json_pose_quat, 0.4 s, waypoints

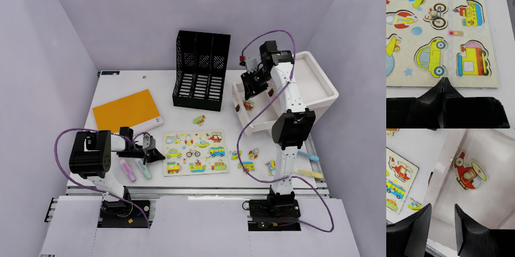R 445 -224 193, 25 37 -90, 55 -82 -18, 32. L 225 163 24, 6 -96 -29, -99 -9 11, 0. Camera -169 9 957, 51 2 -86, 0 -100 -2
{"right": {"position": [0.445, -0.224, 0.193], "rotation": [0.146, -0.937, -0.264, -0.175], "gripper": 0.032}, "left": {"position": [0.225, 0.163, 0.024], "rotation": [0.433, 0.614, -0.517, 0.411], "gripper": 0.000}}

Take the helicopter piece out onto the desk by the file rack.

{"right": {"position": [0.478, -0.238, 0.156], "rotation": [0.115, -0.954, -0.166, -0.223], "gripper": 0.027}, "left": {"position": [0.221, 0.168, 0.014], "rotation": [0.421, 0.632, -0.520, 0.390]}}
